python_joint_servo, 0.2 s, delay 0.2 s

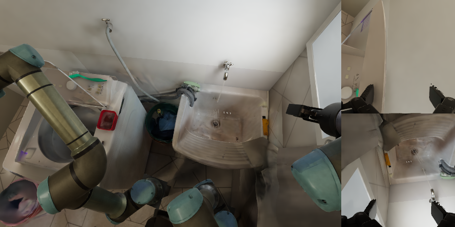R joints 47 -104 51 -58 -71 -39, 387 -264 1038, 46 3 -89, -1 100 3, 87. L joints 144 -74 38 -109 -96 119, 334 845 1078, 56 60 -57, 66 9 75, 87. Camera 98 -8 1525, 34 22 -92, 33 -94 -10
right.servo_j([0.825, -1.808, 0.886, -1.010, -1.235, -0.673])
right.gripper.move(0.087)
left.servo_j([2.509, -1.290, 0.660, -1.899, -1.672, 2.084])
left.gripper.move(0.087)

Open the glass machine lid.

right.gripper.move(0.088)
left.servo_j([2.493, -1.279, 0.659, -1.909, -1.651, 2.069])
left.gripper.move(0.088)
